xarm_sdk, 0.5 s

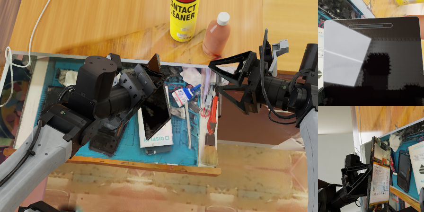R 333 -125 233, 34 87 -35, -10 -34 -93, 98. L 323 25 157, 52 -59 -61, 35 -51 79, 95. Camera 61 -23 823, 32 3 -95, 9 -100 0
right.set_servo_cartesian([333.2, -125.5, 232.7, -110.8, -1.4, -20.8])
right.set_gripper_position(850)
left.set_servo_cartesian([322.6, 24.9, 157.3, 127.9, -3.2, 38.9])
left.set_gripper_position(824)

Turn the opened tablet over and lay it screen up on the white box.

right.set_servo_cartesian([315.5, -124.8, 210.8, -114.2, 5.7, -21.2])
left.set_servo_cartesian([326.6, 24.0, 138.8, 148.0, -18.8, 30.7])
left.set_gripper_position(470)
